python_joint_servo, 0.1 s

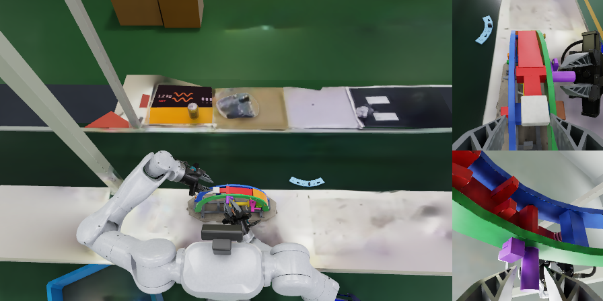R joints 79 56 -145 -101 131 15 60, 295 -1 243, 70 45 56, -2 79 -61, 21. L joints 45 -29 -47 -113 -34 37 -68, 345 75 280, -1 -73 -68, -100 0 2, 35. Camera -124 -32 1317, 53 4 -85, 3 -100 -2
right.servo_j([1.384, 0.984, -2.528, -1.768, 2.291, 0.260, 1.049])
right.gripper.move(0.021)
left.servo_j([0.788, -0.500, -0.828, -1.964, -0.592, 0.640, -1.181])
left.gripper.move(0.035)

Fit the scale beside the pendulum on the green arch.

right.servo_j([1.385, 0.984, -2.528, -1.768, 2.291, 0.261, 1.049])
right.gripper.move(0.028)
